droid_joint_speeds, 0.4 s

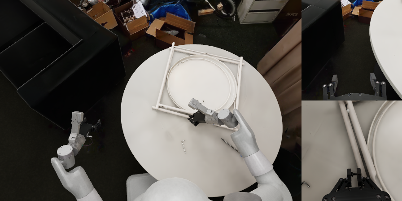R joints 12 48 -19 -99 9 45 52, 440 -215 60, 33 47 -82, 81 -58 0, 12. L joints 3 9 -25 -115 21 53 -58, 457 326 136, 77 -23 -59, -26 -97 4, 71. Camera 128 49 1113, 39 -4 -92, -11 -99 0

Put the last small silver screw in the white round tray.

[0.42, -0.04, -0.16, 0.48, -0.07, -0.16, 0.21, 1.00, 0.00, 0.00, 0.00, 0.00, 0.00, 0.00, 0.00, 0.00]
